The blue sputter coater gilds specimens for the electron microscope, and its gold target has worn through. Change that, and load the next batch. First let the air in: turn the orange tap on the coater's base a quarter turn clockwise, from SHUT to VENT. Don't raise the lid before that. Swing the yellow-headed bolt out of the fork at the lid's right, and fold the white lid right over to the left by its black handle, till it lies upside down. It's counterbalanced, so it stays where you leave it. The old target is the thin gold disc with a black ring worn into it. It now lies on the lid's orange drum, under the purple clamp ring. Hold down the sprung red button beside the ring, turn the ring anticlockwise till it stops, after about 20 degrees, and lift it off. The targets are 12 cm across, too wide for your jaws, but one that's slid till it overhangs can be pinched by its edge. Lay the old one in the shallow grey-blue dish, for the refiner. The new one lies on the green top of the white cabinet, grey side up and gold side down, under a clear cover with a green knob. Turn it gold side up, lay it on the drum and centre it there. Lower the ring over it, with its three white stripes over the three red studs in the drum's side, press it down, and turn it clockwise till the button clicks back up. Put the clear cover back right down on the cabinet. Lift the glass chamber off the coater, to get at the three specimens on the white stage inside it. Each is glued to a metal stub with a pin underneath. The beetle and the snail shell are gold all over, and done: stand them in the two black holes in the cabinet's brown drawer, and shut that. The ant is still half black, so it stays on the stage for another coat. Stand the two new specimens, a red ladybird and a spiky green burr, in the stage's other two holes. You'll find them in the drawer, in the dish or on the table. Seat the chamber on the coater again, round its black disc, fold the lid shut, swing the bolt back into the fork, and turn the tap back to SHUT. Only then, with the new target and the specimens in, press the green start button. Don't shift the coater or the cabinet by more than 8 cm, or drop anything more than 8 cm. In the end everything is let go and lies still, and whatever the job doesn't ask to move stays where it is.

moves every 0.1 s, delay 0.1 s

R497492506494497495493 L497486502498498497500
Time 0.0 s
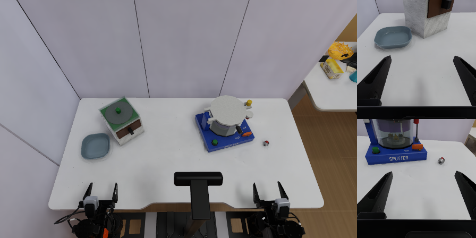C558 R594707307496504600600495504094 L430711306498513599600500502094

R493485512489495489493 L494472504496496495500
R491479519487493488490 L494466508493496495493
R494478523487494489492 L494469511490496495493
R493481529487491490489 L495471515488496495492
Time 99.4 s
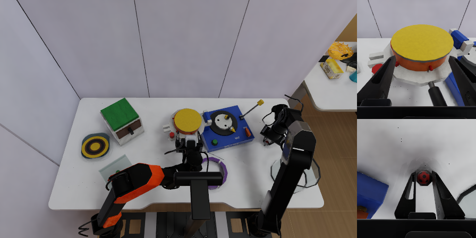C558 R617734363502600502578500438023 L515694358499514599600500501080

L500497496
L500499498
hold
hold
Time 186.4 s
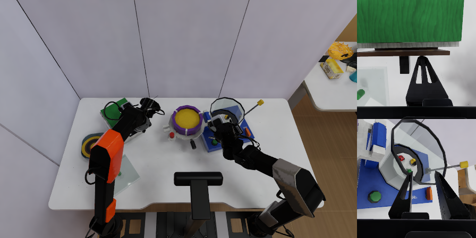C558 R557690367512542590577439518033 L454706369471587540580499560000

R487507487505488485500 L498501503
R488508487505489485500 L499501502
R488508488506489484500 L499500502
R488509488505488484500 L499500502
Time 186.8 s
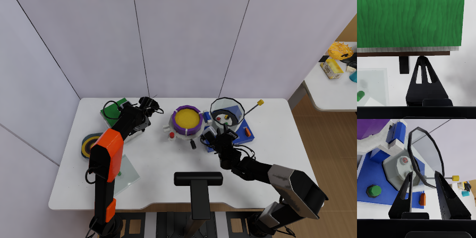C558 R551692362504531595558422523033 L454706370471587540580499560000

R488510488505488484500 L499500502
R488511489505488484505 L499500502
R487512489505488484505 L499500502
R487513489505489484500 L499500502
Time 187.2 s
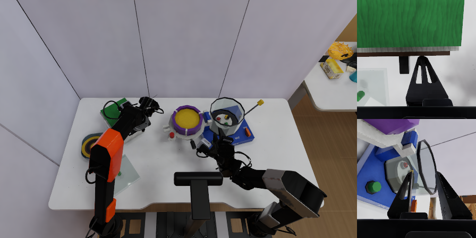C558 R546693358493522597536410523036 L454706370471587540580499560000

R486512489505489484500
R486512489504488484500
R487512489504488484500
R487511489505488484500
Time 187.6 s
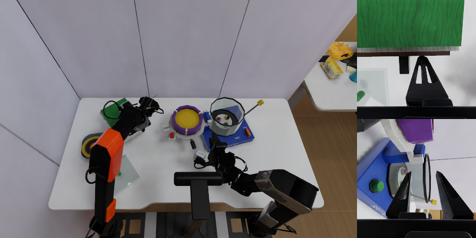C558 R540696354481516597512402519037 L454706370471587540580499560000

R487512489505488484500
R487512489505489484500
R487512490505489483500
R486512489505488483505
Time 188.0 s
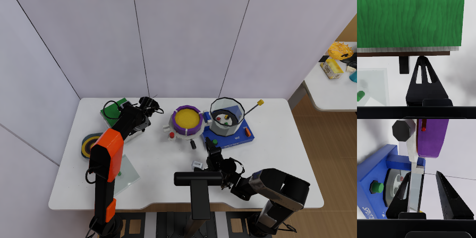C558 R534700350468513594488401510037 L454706370471587540580499560000

R487511489505488484505
R489510490504489485500
R491509492504491487500
R492507494503493490500
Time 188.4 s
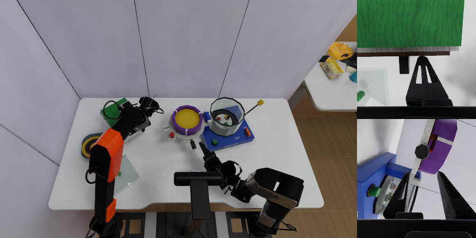C558 R529703346456514589467406498041 L454706370471587540580499560000

R496507496501496494500
R497505497501497494500
R496506496502496492500
R494506496502495492500
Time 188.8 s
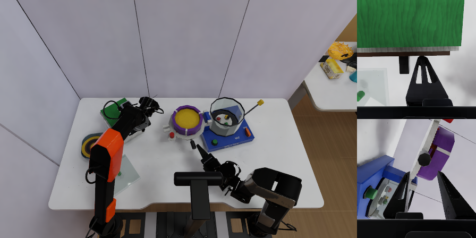C558 R527704344451514586460409492041 L454706370471587540580499560000

R495506496502495493500
R495506496502495493500
R498505497501497495500
R500504498
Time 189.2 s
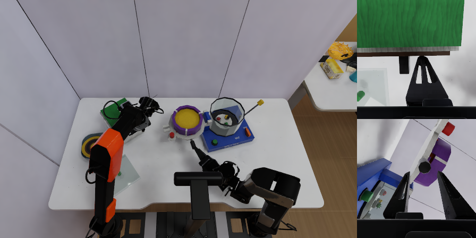C558 R524705343447516583453413486041 L454706370471587540580499560000

R500503499
R500503500
R501502500
R501502500
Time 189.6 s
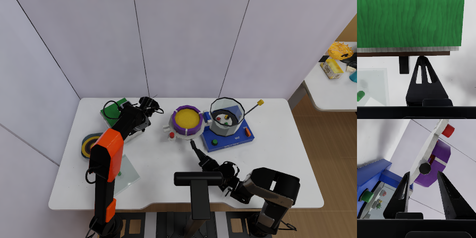C558 R524705342446516583453413486041 L454706370471587540580499560000

hold
hold
R496501508 L507495491
R492501516 L515490480
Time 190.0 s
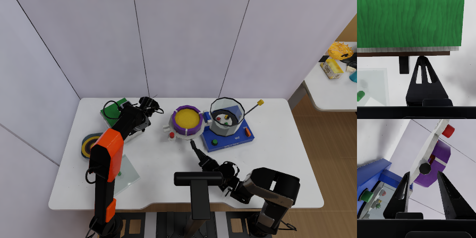C558 R524706342446516583452413486041 L454706370471587540580499561000

R489502521500501500492 L519486471500501501514
R489502522500501500492 L522484466500503500505
R493502514500500500495 L508494466503503502505
R498500506 L494503465505503503500
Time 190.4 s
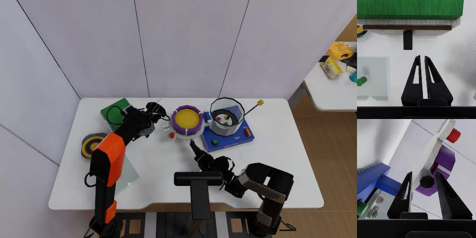C558 R520707349446517582452414486034 L458703361468585541578500562006

R499499501500500500465 L485508462505502504509
R499498501500500500465 L484505463507501503507
R501501501500501499480 L484505463507502503510
R501501501500501499481 L484507464506502503507
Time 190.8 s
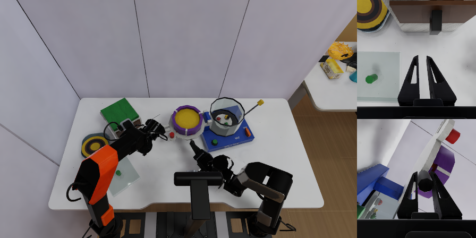C558 R519706349445517582452413486019 L453707349462579547579501562014

R501501501500501500481 L484508464506502503510
L484509465506502504507
L484509465506502504509
L485510467506502503507
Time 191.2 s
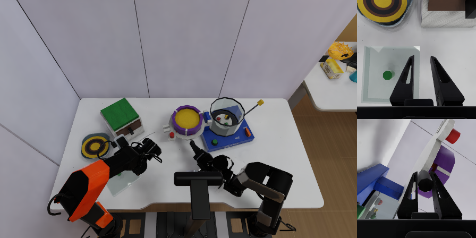C558 R519706349446516582452413486019 L446711337456572554578501562026

L491506478503503501500
L493505481503503502507
L492505481504501502506
L491508479502502503500
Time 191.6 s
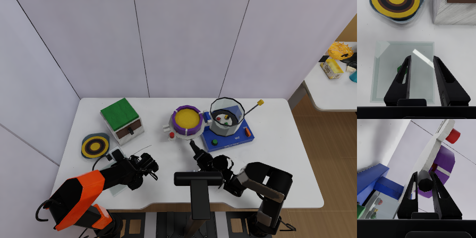C558 R519706349446516582452413486019 L442714329454566559578499562034

L494505485501503502500
L496506489500503501505
L497507491501502501505
L497507492
